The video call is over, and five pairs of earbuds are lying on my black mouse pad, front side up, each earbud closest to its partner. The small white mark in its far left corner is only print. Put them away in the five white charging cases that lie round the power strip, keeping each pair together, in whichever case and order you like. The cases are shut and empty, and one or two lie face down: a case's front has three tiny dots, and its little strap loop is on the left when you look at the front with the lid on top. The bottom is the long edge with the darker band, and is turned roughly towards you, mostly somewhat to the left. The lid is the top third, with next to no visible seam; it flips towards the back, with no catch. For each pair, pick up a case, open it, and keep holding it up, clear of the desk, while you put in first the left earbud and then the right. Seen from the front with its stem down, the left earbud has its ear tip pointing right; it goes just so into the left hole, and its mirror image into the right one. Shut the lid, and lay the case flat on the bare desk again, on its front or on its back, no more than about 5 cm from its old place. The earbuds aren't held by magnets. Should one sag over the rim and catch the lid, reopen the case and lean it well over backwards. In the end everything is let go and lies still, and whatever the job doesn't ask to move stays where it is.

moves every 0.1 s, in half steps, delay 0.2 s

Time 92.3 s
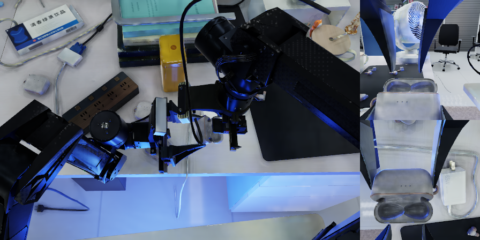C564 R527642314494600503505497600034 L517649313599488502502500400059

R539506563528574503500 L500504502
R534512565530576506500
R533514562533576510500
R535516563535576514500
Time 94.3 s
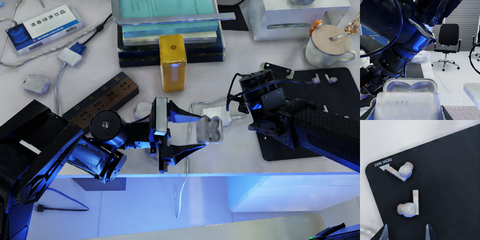C564 R556669344522573565595499469035 L518650313599488502502499400059

R505496505
R503496506
R503496506
R501496504
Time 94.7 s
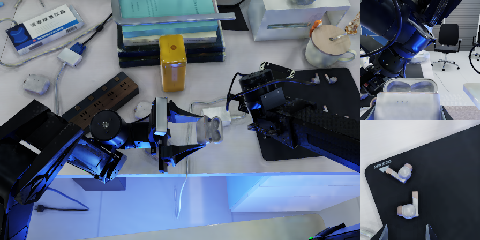C564 R557669344523573565595499468035 L518650313599488502502499400059

hold
hold
hold
R501514512502494500500
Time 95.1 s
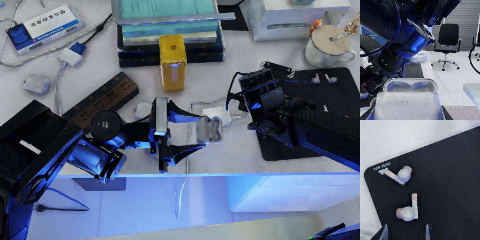C564 R557669344523572565595498468035 L518650313599488502502499400059

R503530523500488500500
R502540520498488502500
R496538514498492502500
R493524505
R494512499
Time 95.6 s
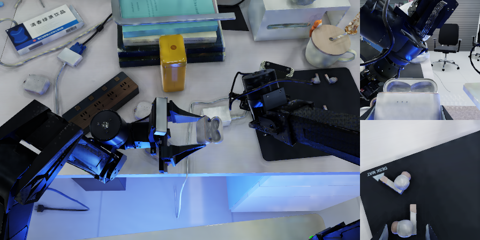C564 R558674348521572566596499471035 L518650313599488502502499400059

R496506498
R497506496
R497506496
R496504498498496500483
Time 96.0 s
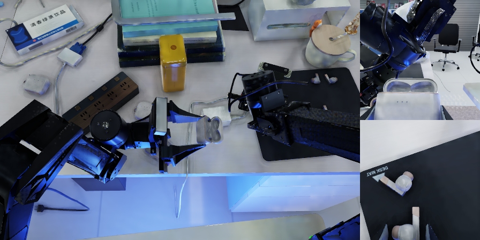C564 R558675349521571567596499471035 L518650313599488502502499400059

R498504498500498500483
R498502500500500500490
R500502498500500500494
R500502498498500500494
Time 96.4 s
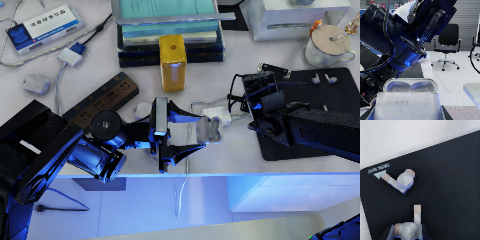C564 R557676349520572567596499472023 L518650313599488502502499400059

R500502498498500500494
R500502498498500500504
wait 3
R494480503498496500500
R489456509496494498500
R475432509489480491500
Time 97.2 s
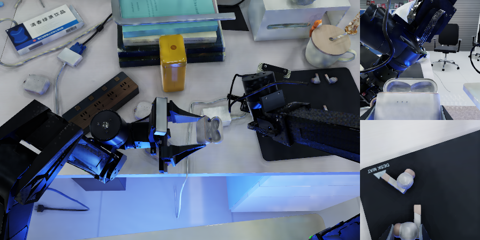C564 R557676348520573566596498473023 L518650313599488502502499400059

R465420508484468484500
R457428493477454477500
R454438482471446474500
R451444470467438472500
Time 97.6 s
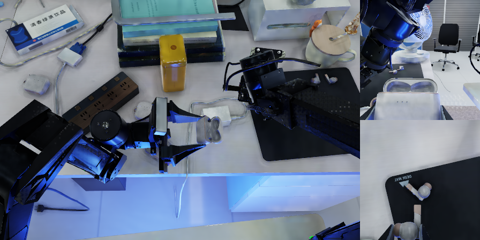C564 R551662350514578561599489491023 L518650313599488502502499400059

R450448464467434472500
R453456456465432472500
R456460450465430474500
R460464445467428476500
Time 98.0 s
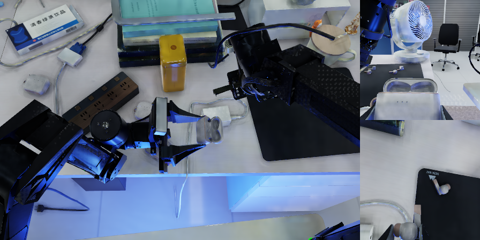C564 R541652344506588548591476534023 L518650313599488502502499400059

R461464441468426480500
R463466437468426482500
R464468433468426484500
R468472430469426486500
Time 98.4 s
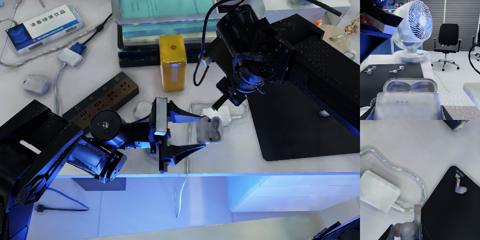C564 R533644334500596529562477575023 L518650313599488502502499400059

R471474426469424490500
R474482432471432492500
R475490439474440495500
R481504455482458498500
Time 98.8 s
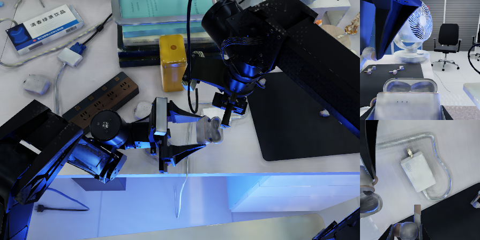C564 R528639322498600509521491597023 L518650313599488502502499400059

R486512470488474501500
R494510487494488501500
R497504494496494500500
hold
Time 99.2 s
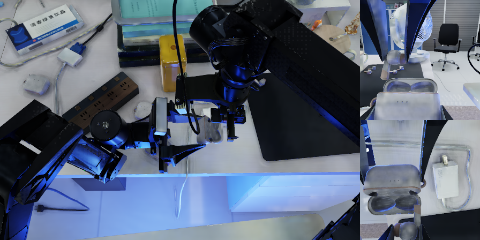C564 R525641316498600500502500600023 L518650313599488502502499400059

hold
R498498498
R498498500
hold
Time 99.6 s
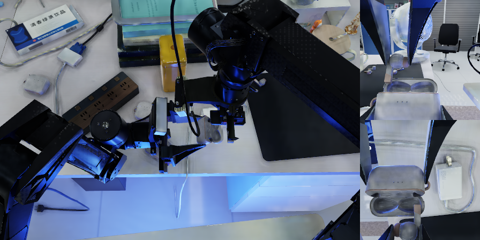C564 R525641315498600499501501600023 L518650313599488502502499400059

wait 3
R494504499500500504500
R490510497
R490514499
R490512499
R492510501
R494510499
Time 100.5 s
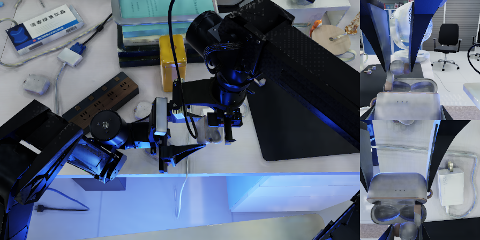C564 R523643315497600499500501600023 L518650313599488502502499400059

R499510506
R501510512
R499510510
R495510507
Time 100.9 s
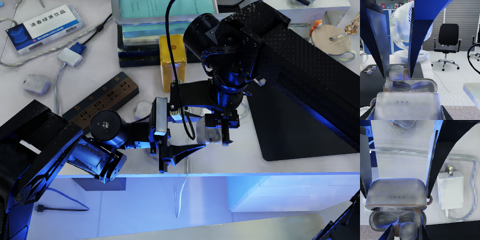C564 R523644316497600499500501600023 L518650313599488502502499400059

R493508505
R494510503
R494510499
R492510497
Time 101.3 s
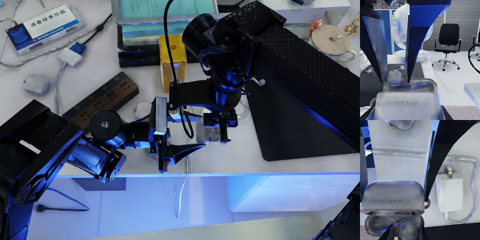C564 R522645316497600498500502600023 L517650313599488502502499400059

R496506500
hold
hold
hold
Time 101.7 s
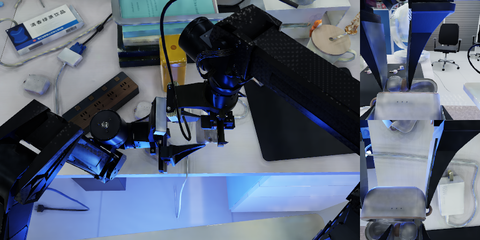C564 R521646316497600498499502600023 L517650313599488502502499400059

hold
hold
hold
hold
R500500500500500500514
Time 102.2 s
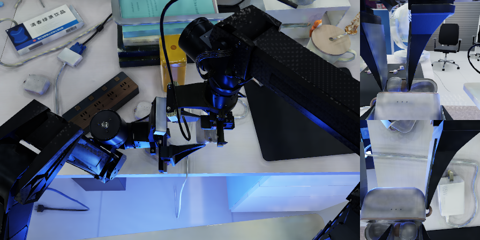C564 R521646316497600498500502600023 L517650313599488502502499400059

R500500500500500500505
hold
hold
hold
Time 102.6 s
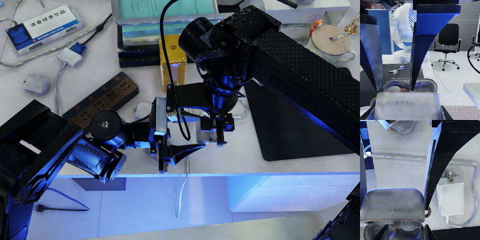C564 R521646316496600499500501600029 L517650313599488502502499400059

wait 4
R508490499
R514482500
R526474519503510508500
R534472538506520517500
